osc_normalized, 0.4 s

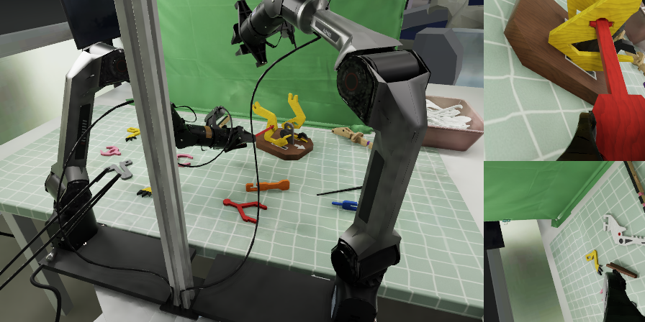R 360 30 364, 60 60 -53, -28 -46 -84, 23. L 407 22 81, 69 -65 -32, -33 -68 66, 44. Camera -390 -207 531, 81 25 -54, 29 -96 0

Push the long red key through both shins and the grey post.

[0.000, 0.000, 0.000, 0.000, 0.000, 0.000, 0.54, -0.020, -0.038, 0.008, 0.177, -0.086, 0.001, 1.00]
